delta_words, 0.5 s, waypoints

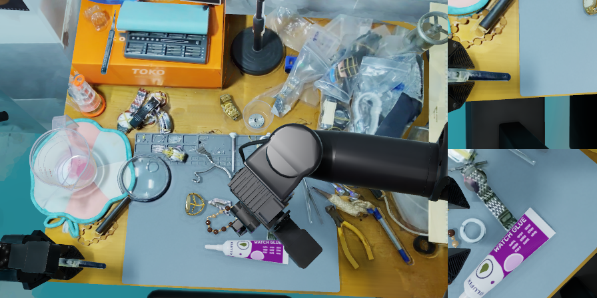R 60 937 129, 0 100 1, -74 1 -67, 47. L -299 940 38, 42 90 -2, -6 0 -100, 15. Camera 987, 0 96 28, 100 0 0

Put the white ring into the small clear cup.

R left 1 down 25 near 3 tipnear 1 open 1 L down 18 near 1 tipaway 0 close 15
